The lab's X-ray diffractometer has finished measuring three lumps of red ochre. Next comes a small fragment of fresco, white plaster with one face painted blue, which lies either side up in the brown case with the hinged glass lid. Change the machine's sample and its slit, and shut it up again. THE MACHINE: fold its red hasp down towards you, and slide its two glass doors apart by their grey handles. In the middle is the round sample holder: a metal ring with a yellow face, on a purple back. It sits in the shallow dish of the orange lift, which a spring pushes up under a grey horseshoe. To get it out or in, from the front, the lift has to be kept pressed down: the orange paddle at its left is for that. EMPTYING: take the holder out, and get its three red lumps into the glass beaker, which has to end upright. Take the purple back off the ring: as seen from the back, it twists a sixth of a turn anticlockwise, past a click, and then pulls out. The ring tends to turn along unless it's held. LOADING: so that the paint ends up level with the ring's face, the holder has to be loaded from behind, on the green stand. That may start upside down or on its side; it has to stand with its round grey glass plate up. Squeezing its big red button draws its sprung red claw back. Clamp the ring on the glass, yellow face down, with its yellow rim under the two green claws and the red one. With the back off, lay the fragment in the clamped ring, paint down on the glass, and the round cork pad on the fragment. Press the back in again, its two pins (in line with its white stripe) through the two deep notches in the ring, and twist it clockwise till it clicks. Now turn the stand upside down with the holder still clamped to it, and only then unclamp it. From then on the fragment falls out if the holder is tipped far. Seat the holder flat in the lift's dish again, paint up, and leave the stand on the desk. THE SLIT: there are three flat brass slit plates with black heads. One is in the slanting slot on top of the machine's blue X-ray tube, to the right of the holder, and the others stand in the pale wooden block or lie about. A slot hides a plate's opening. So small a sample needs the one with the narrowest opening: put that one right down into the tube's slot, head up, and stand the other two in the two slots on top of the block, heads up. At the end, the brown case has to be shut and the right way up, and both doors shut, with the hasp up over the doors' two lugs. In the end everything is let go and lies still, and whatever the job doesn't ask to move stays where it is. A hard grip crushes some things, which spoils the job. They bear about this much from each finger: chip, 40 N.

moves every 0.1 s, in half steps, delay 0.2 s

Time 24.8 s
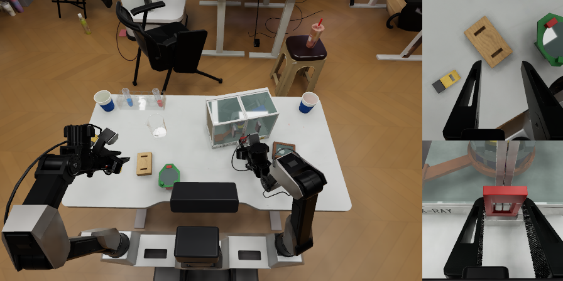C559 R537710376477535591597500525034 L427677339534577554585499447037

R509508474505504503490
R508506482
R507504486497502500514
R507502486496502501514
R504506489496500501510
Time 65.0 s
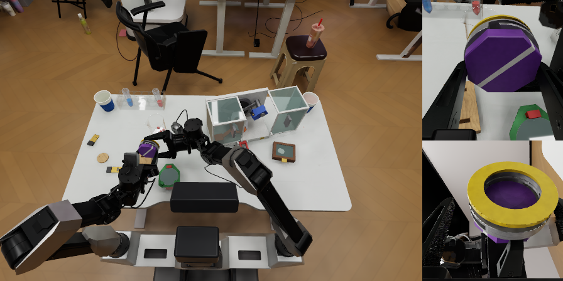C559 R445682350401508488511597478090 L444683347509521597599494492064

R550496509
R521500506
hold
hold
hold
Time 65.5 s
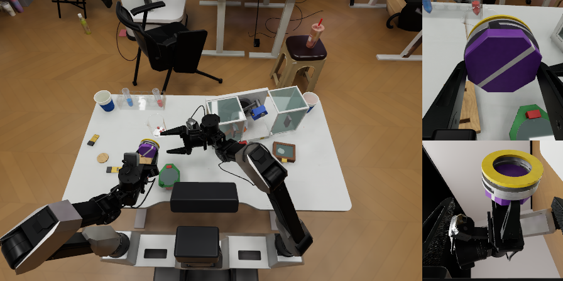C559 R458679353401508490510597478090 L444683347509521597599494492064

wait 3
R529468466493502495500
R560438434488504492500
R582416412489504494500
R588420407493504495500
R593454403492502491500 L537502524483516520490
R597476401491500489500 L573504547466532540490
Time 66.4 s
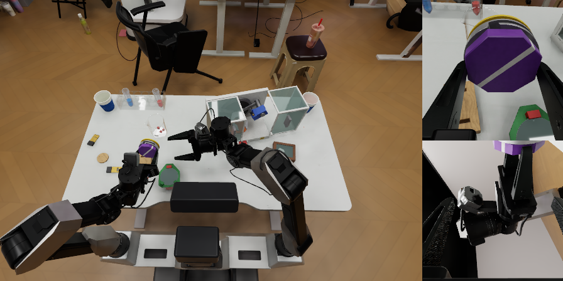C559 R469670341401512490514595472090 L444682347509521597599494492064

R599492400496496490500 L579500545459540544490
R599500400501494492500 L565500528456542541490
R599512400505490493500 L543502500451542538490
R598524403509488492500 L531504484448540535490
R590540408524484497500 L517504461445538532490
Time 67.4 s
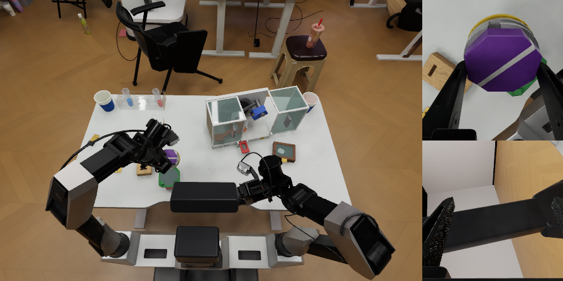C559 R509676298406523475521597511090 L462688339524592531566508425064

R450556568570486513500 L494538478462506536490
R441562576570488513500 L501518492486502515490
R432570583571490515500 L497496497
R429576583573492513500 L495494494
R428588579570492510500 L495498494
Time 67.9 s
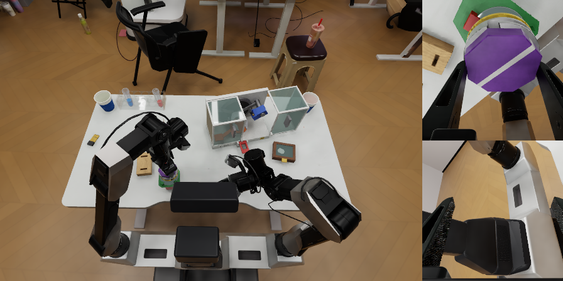C559 R499689312406524477501571570090 L461695334501600498561498420064

R427594575570494510500 L495500494
R427604569572496509500 L495500494
R429610562570496507500 L496500495
R458570534538498504500
R484530512508500501500
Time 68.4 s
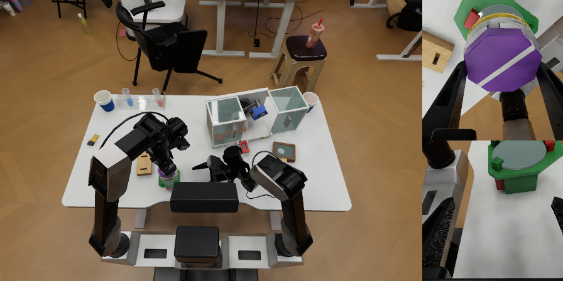C559 R482710330404525490492511599090 L461694333501600499561498420064

R496496501
R496492501
R497496500
R498496501
hold
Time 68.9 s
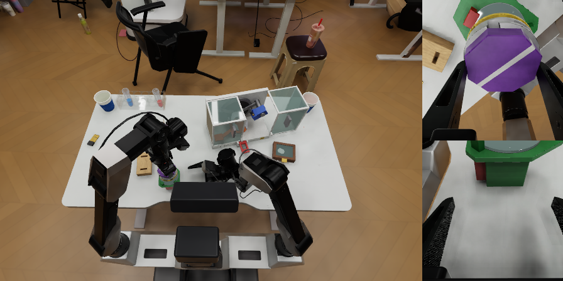C559 R479716333404525491491500600090 L461694333501600499560498420064

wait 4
R477504499 L500510500
R455510494499498498500 L499522498
R447514491 L497528500
R450518491 L497528500
R455516494 L498516501
R457516493 L498506501
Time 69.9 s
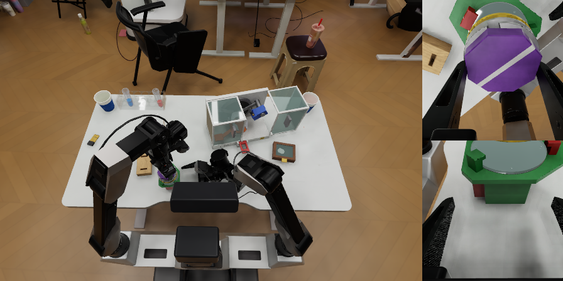C559 R471717333404525491491500600090 L460698332500600498561498420064

R458516494
R458516494
R475512496500498497460
R490508498500498497460
R501504502500500500460
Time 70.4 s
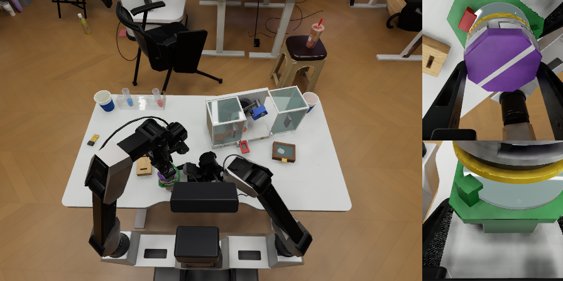C559 R461719331404525491491500600084 L460699332500600497561498420064

R501502502500500500478
R502502499500500500488
R503502500500500500488
R503502500500500500488
hold
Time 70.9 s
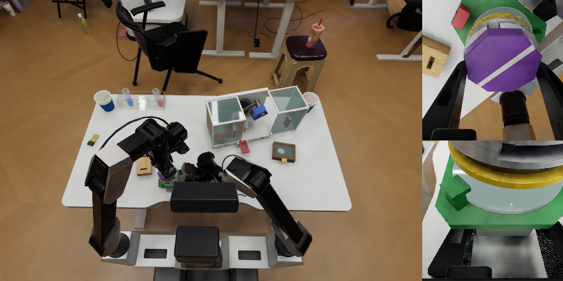C559 R460720332404526491491500600049 L460700332500600498560498420064

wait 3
L501504504
L499506508
L500506506
L498504504
hold
hold
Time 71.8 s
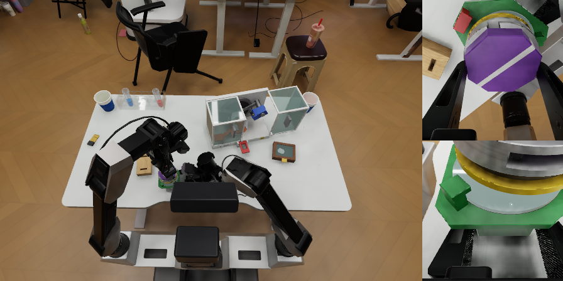C559 R460720332404526491491500600049 L460700333500600498560498420064

L500508500
L500516500
L500520500
L500518500
L497510500
L499504498
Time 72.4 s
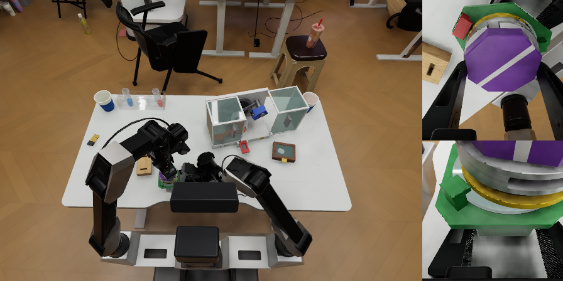C559 R460720332404526491491500600049 L460703333500600498560498420064

hold
hold
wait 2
R500500500500500500537
R500500500500500500537
R498502501499500498526
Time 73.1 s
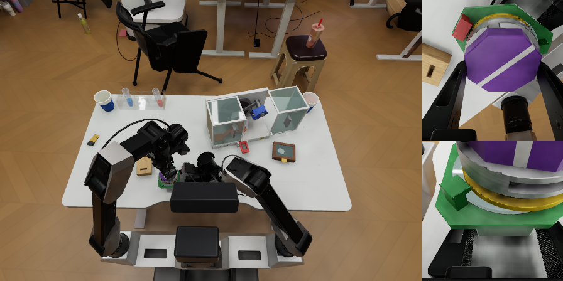C559 R460720332404526491490500600054 L460703333501600499560498420064

R500502500499500498506
hold
hold
hold
hold
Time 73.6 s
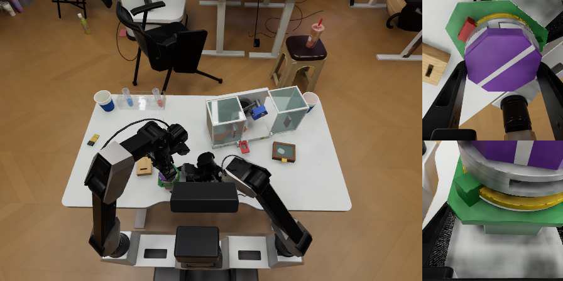C559 R460720331404526490490500599084 L460703333501600498560498420064

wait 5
R525496502
R552492505
R566488509
R567486513498502501500
R542458511498502515500 L500500500500486500490
R519432510497502527500 L500500500500474500490
R497434508498500525500 L500500500500470500490
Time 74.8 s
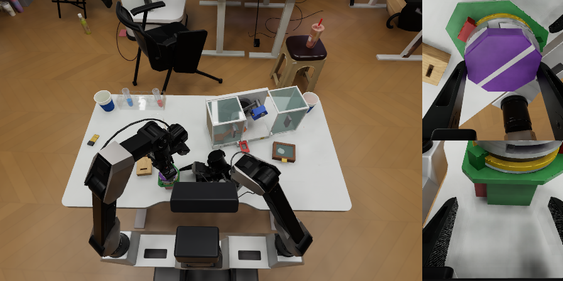C559 R471717332403524490490500599084 L460703333501600498561498421064

R486448505499500520500 L499500498500468500490
R469474501499500511500 L497500497497468500490
R455494497502500506500 L497498497497468500490
R468504494 L497498497497480500490
R486504493
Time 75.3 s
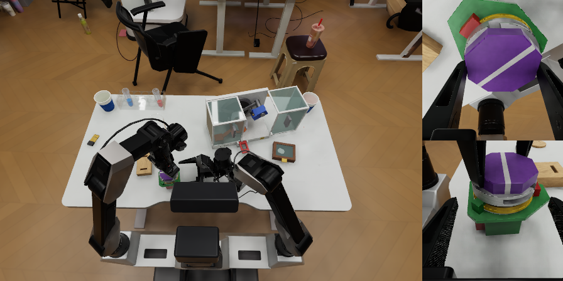C559 R469705334401508491491500600084 L461703334501600500580499440064

L499500496
L499500496
L499498496
L499500496
L497500497
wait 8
R493500504498498501500
R487502506497496500500
R484504509497496500494
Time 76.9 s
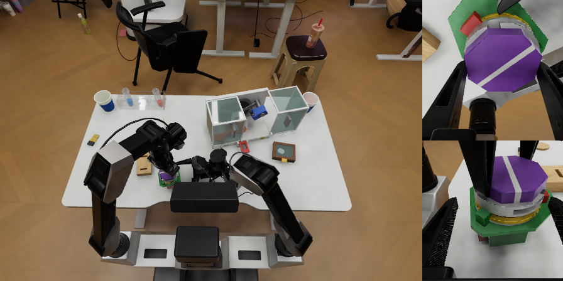C559 R466705333401508490490500600084 L460703334501600499583498445064

R485504508497496500494
R491502505500498500477
R497502503500498500480
R500502500500500500488
R498502501500500500492
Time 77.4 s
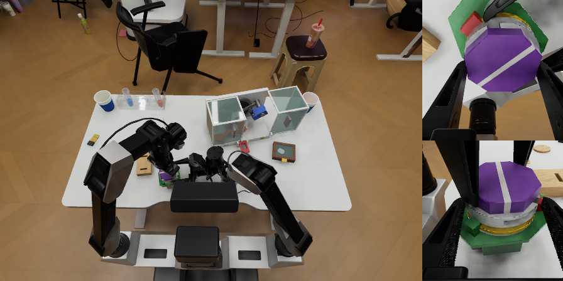C559 R463705335401507487488502599069 L460703334501600499583498445064

R500502500500500500492
R500502500500500500492
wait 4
L503500500500480500490
L503500500500460500490
L501500502500452500490
L501500502500452500490
L501500502502452499490
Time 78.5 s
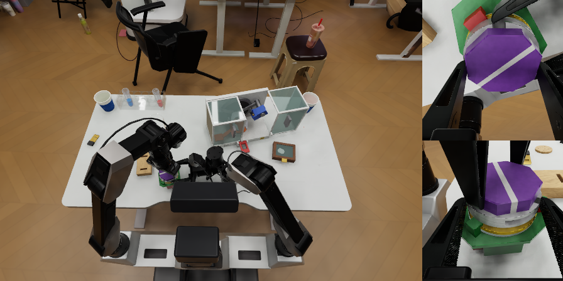C559 R463705335401507487487501599068 L460703334501600499592499461064

L501500502502452499490
L501500502500452500490
L501500502500452500490
L501500502500452500490
L501500502500452500490
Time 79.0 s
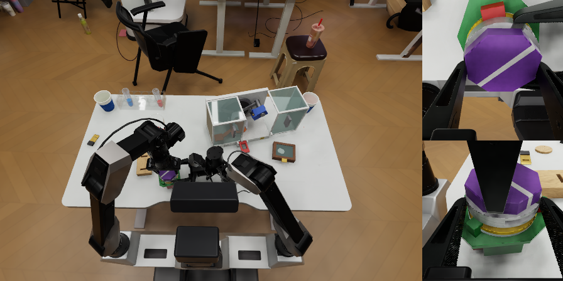C559 R463705335401507487487501599068 L461703334501600499600499505064

L501500502502450499490
L501500502502450499490
L500500500500472500490
L500500500499494498490
L500490500
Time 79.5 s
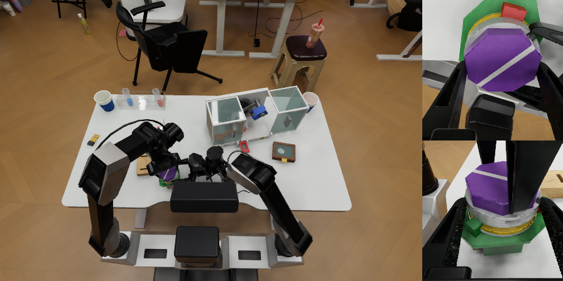C559 R463705335401507487487501599068 L461703334501600500589499545064

L500480500
L500466500
L501454502
L503462503
L506480510507500496490
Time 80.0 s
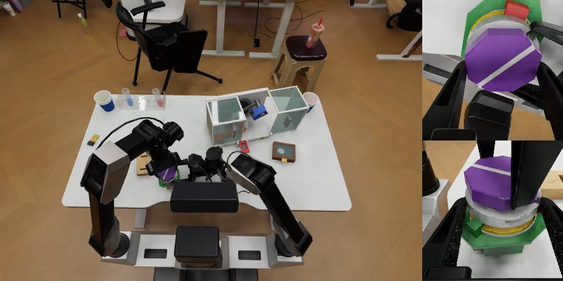C559 R462705334401507486486501599068 L460701333499600497588502547064

L505492509506500498490
L505492506
L505492506
L505492506
L504494505
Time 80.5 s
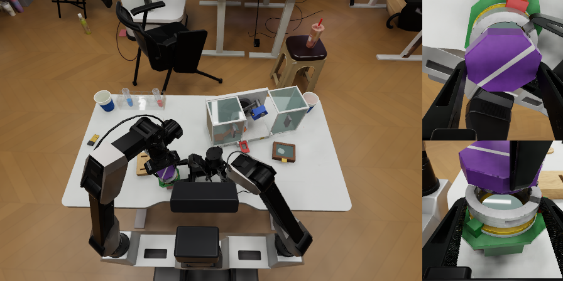C559 R462705334401507486486501599068 L460698333500600497588501547064

L503496503
L501496502
hold
hold
hold
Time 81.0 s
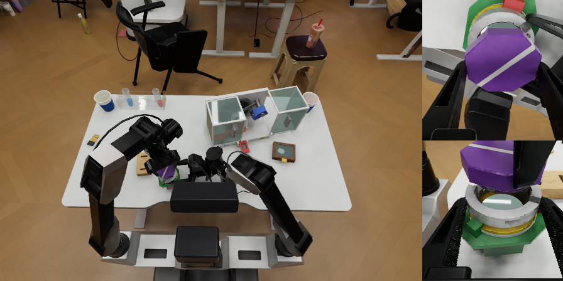C559 R462705334401507486486501599068 L460697333501600498588500547064

hold
R500500500500500500516 L455480497506504495490
R500500500500500500516 L410462494511508491490
R500498500500500500511 L375460488514498495490
L372476482514492501490
R537494505 L376514483508490506490
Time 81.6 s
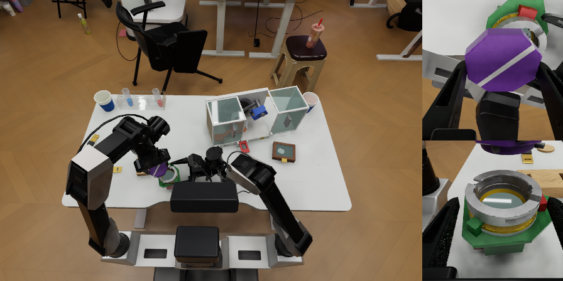C559 R462706334401507486486502599082 L450693333505600504590494543064

R573492510 L377540488501490510490
R599482531495522494494 L389570489492490509490
R601472545489544491494 L402588488487492506490
R607466549485560489487 L419598483483496499490
R611472551482570486490 L431602478482496495490
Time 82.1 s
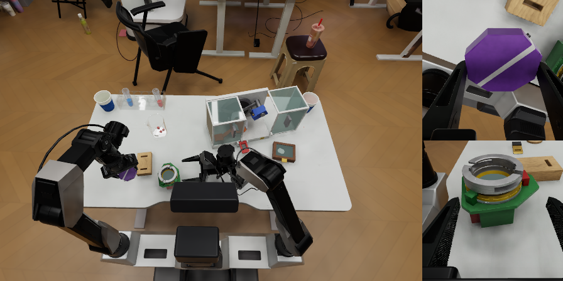C559 R475704339401510495496505600079 L422699331500600509589496546064

R619482547480574486485 L460584482486496496490
R621488540481572487490 L484564485492496499490
R624500535481572487485 L499542493
R624504532481574487489 L499532493
R624508527482574489484 L500520494
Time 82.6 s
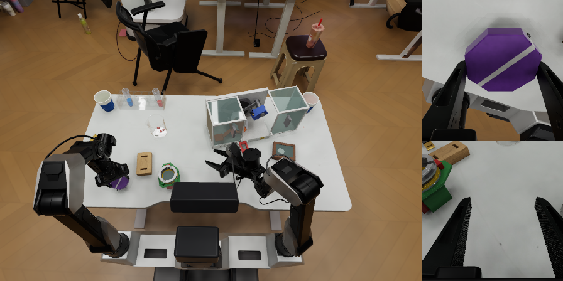C559 R503700352418524552556517581057 L411718329501600501588499548064

R623508522484574490489 L500510494
R624512517485574489485 L500504497499500498524
R623512512488574489490 L500504497499500498524
R617510503489574488485 L500504497499500498519
R615510498491574487490 L500504497
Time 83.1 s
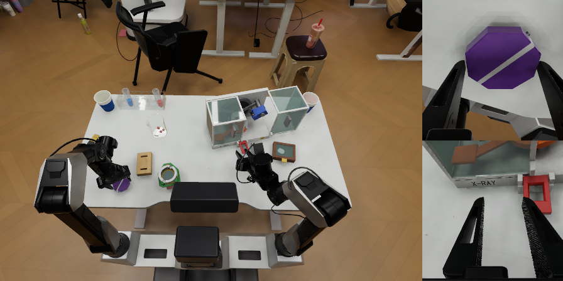C559 R535704360470541586595519524033 L411720329501600500588499548076

R611504490497574487485 L500502497
R609504482500574484490
R611506466501572480484
R612506458503570476489
R566506472501540483500
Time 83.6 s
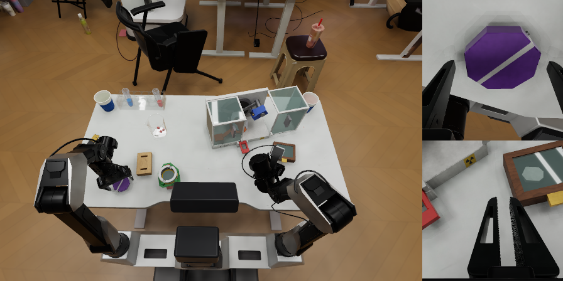C559 R566707356536545581590507456007 L411721328501600500588499547087

R519504494500510494500
hold
hold
hold
hold
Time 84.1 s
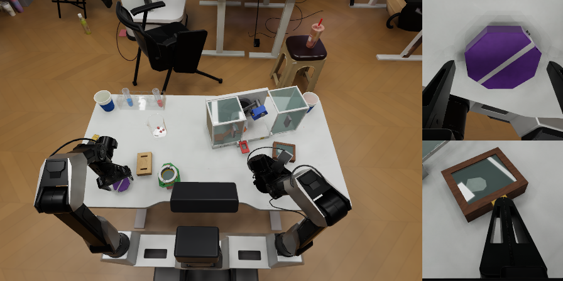C559 R577708352559540570577501436000 L411721328501600500588499547087

R500526500 L495464504500498503500
R501552502 L489428509
R506574498495500497500 L454428557504486505493
R507576496495500497500 L422450593504474507493
R510554502 L409492615497470505489
R515536508 L413514619493474501493
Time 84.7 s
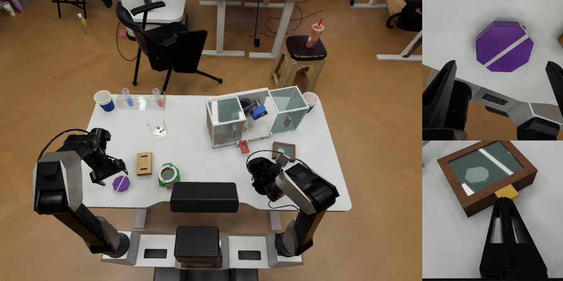C559 R577716353558539572577504436000 L406710333500600499585500552083

R519516515 L407520616499478498490
R520510517 L402514610509480498493
R514508509 L436506567507488499500
R508504501 L473500527504496502500
R503480500 L498496504
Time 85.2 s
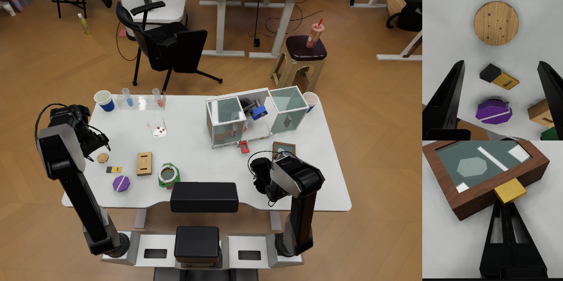C559 R580722357558540571577502436000 L385713359500600499574501568069

R503458503 L503496503
R502438514 L503496503
R501432523 L503496503
R502436530
R505440536
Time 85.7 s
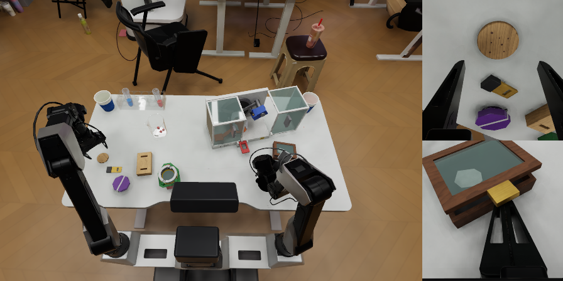C559 R581716357559541570577499436000 L383713360500600499573500569069

R507448544
R508454549
R509466553
R509474559
R510486557
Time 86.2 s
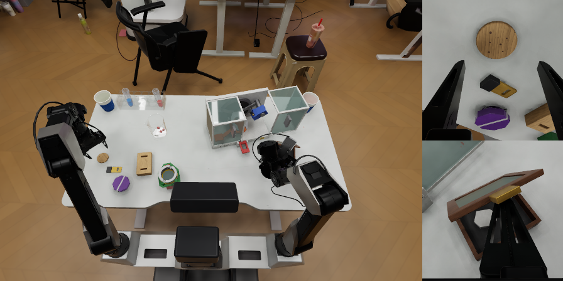C559 R583705366558541570577500436000 L383712361500600500573500568069

R509496553
R505500530
R502500511
R487492488500500500514
R474482470500498500511
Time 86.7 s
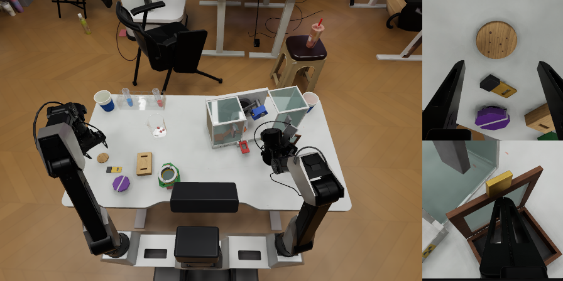C559 R585702376559540570577501436000 L383712361500600500573500568069

R464472462500498500540
R460470461500498500535
R472482477500498500523
R486490493503498500505
R496496501
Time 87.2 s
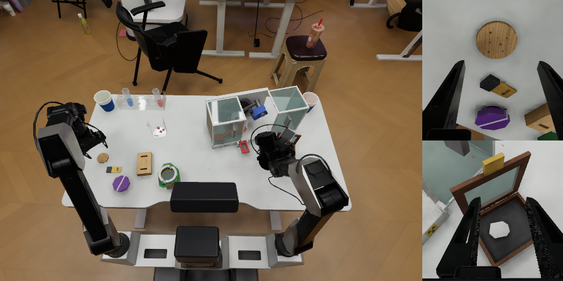C559 R580699369559541570576500435043 L383712361500600500573500568069

hold
hold
hold
hold
hold
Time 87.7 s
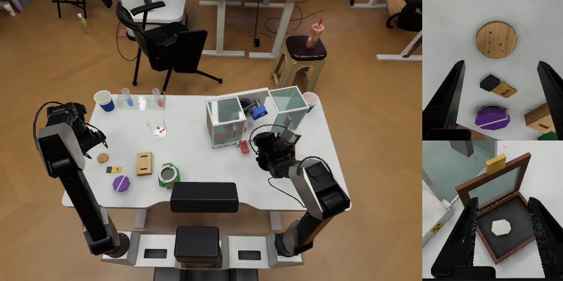C559 R579698369559541570577501436046 L383712361500600500573500568069

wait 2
R505508503483476505500 L499518498
R512518508467454508500 L497536497
R531520508470450511500 L498544491
R534530508471448509500 L498544491
R532542494474446507500 L499536493
R530548482476444505500 L500530497
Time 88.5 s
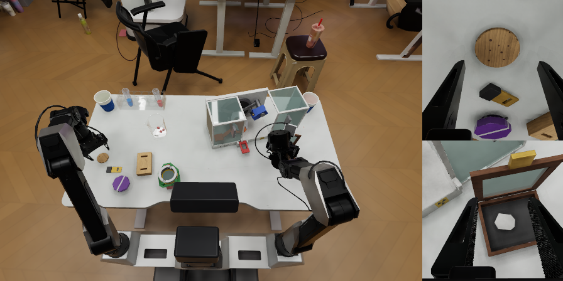C559 R578701372530557577594495467046 L383718360500600500573500568069

R520552456478444509500 L500526497
R510550438479444513500 L500526497
R509534452485470508500 L500520497
R511510482494496502500 L500510497
R506498498 L499504498499500498471
